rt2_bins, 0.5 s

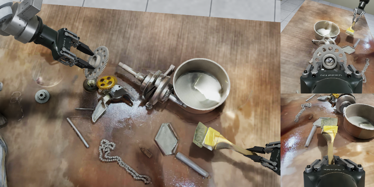R 327 -296 72, 14 66 -74, 98 -21 0, 16. L 477 187 206, 0 -72 -69, -96 -18 19, 43. Camera 99 -18 1032, 35 6 -94, 18 -98 0

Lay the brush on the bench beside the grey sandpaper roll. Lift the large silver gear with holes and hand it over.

0 123 127 93 136 125 131 255 119 25 148 40 128 128 255
